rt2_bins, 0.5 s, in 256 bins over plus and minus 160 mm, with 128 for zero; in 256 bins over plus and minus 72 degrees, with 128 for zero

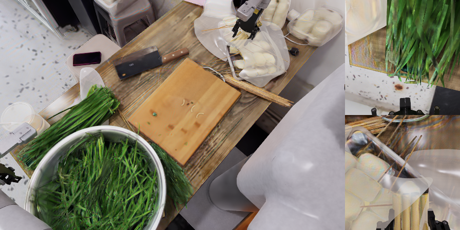R 377 -396 54, -2 37 -93, 100 5 0, 49. L 570 512 66, 28 4 -96, -95 -14 -29, 0. Camera 141 236 751, 27 -27 -92, -72 -69 0

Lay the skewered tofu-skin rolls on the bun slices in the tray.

0 128 128 131 128 128 128 21 128 128 128 128 128 128 255
